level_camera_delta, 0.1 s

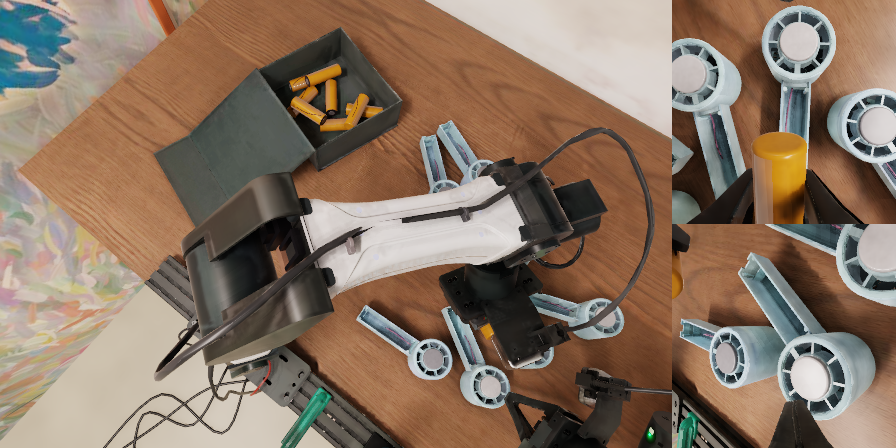R 230 601 -36, -38 73 57, 76 60 -26, 0. L 193 577 68, 18 90 -39, -93 3 -36, 21. Camera 704, -1 94 33, 100 1 0

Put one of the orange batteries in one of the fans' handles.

R500500500 L495527488494505504488
